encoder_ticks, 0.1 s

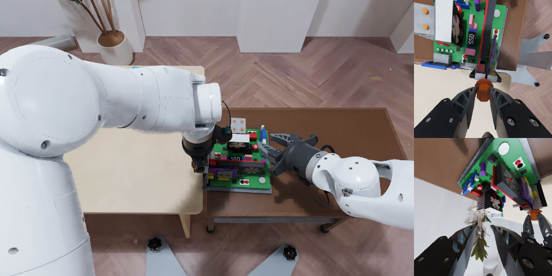R joints 22 -36 -55 -121 -90 7 21, 461 -77 184, 67 52 -52, -65 76 -8, 32. L joints -34 -78 62 -93 -86 32 -32, 423 106 130, 1 -1 -100, -99 -14 -1, 24. Camera 85 64 814, 51 3 -86, 5 -100 0
2300,1643,1423,667,1024,2122,2285,32,1664,1164,2749,987,1069,2413,1687,24

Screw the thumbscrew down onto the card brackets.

2300,1643,1423,667,1024,2122,2285,32,1655,1143,2770,987,1209,2293,1616,19
